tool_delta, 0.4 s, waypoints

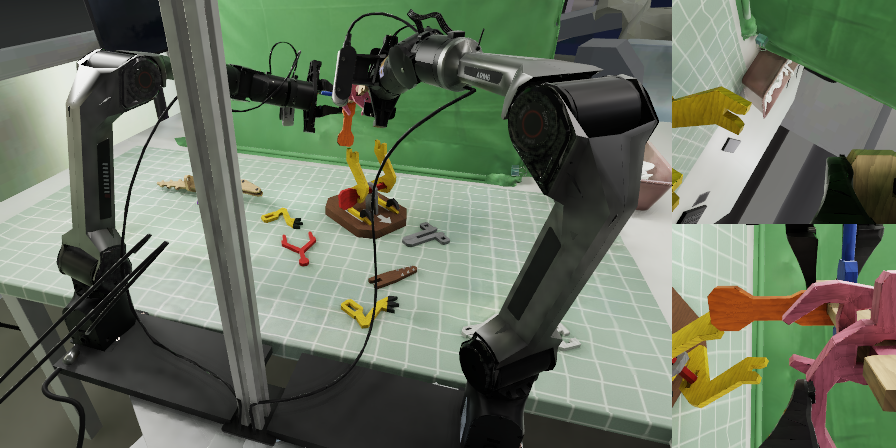R 67 212 782, -18 44 88, 11 -88 46, 65. L 14 275 916, 90 28 33, 10 -88 46, 24. Camera 531, 0 54 84, 100 0 0

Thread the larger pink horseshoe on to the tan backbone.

R503503492498500499458 L502499500500502500476
